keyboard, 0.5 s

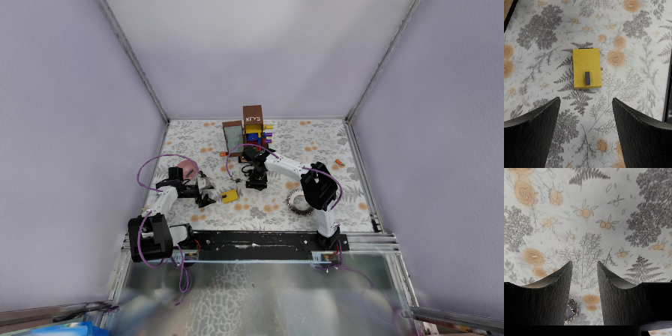R 17 900 429, -26 96 -8, -11 5 99, 36. L -201 875 376, 86 46 23, 26 0 -97, 71. Camera 957, -2 86 51, 100 2 0

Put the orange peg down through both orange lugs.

R> d49 r1 w17 e4 l1 L> d17 f20 s4
